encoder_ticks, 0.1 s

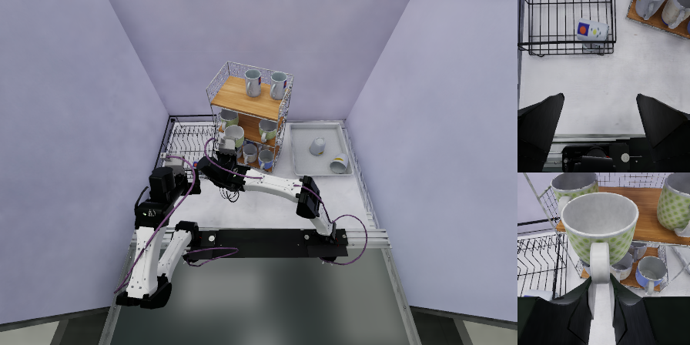R joints 71 120 115 -28 77 36, 309 111 294, 98 -13 -12, -14 -99 -5, 17. L joints -7 31 55 -57 -4 -4, 180 291 266, 84 -2 -54, -3 -100 -1, 91. Camera -181 -1 956, 50 0 -87, -1 -100 -1
2859,3418,3357,1725,2924,2456,17,1971,2399,2675,1404,2004,2004,91

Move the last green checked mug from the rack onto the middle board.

2859,3419,3362,1671,2978,2468,0,1979,2403,2677,1399,1994,2005,91
